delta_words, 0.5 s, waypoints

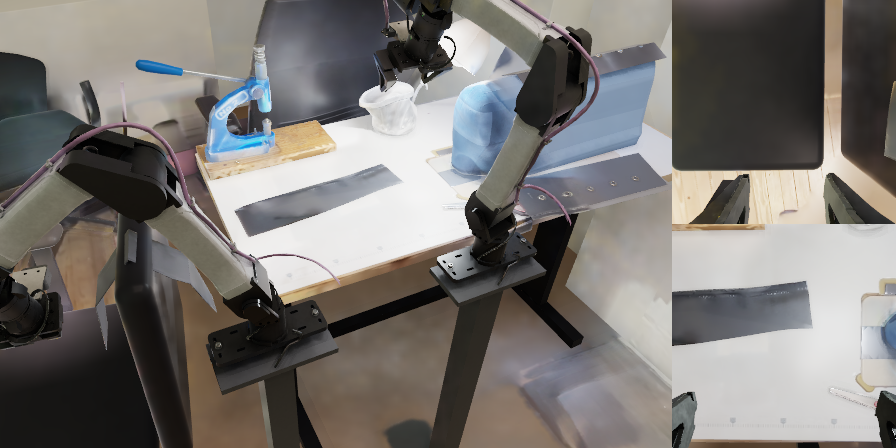R 138 506 1038, -18 90 39, 91 1 40, 90. L -494 756 602, -9 93 35, 96 -1 27, 37. Camera 802, 0 65 76, 100 0 0

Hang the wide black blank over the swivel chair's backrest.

L right 13 up 69 away 3 tipaway 0 open 1
